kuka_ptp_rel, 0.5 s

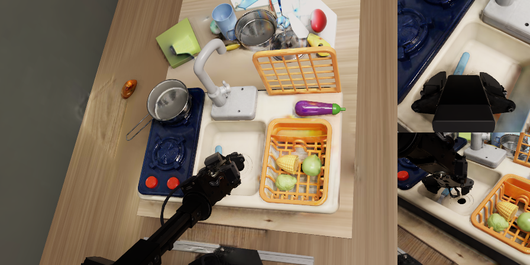R joints -6 -11 61 61 26 -91, 231 36 -21, 47 32 -82, 54 -84 -3, 55. Camera 4 -250 700, 35 41 -84, 17 -91 -37

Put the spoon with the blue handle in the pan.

PTP_REL {A1 0.02, A2 3.67, A3 1.00, A4 9.79, A5 -1.99, A6 -10.72}
GRIP(56.0)
